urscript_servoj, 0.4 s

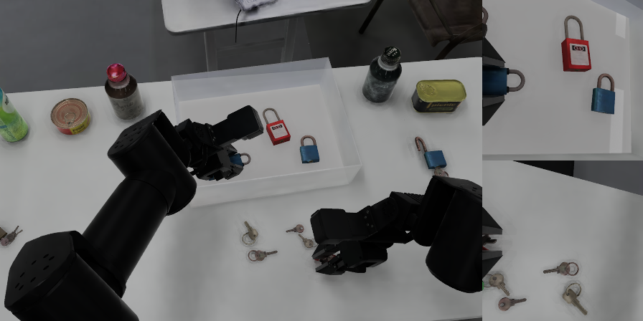R joints -32 -46 64 -101 -3 32 53, 378 -119 41, -2 47 -88, 100 5 0, 17. L joints -54 3 -61 -27 0 13 -42, 602 23 30, 27 -45 -85, -96 -22 -18, 30. Camera 142 55 870, 48 -5 -88, -11 -99 0
servoj([-0.5656, -0.8050, 1.1088, -1.7675, -0.0604, 0.5560, 0.9191]) # right
rq_move(213) # right
servoj([-0.9361, 0.0481, -1.0696, -0.4708, -0.0050, 0.2319, -0.7353]) # left
rq_move(183) # left

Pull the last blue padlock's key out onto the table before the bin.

servoj([-0.5596, -0.7629, 1.1216, -1.7193, -0.0422, 0.5448, 0.9020]) # right
rq_move(241) # right
servoj([-0.9060, 0.1347, -1.0662, -0.6735, -0.0016, 0.3421, -0.7483]) # left
rq_move(147) # left
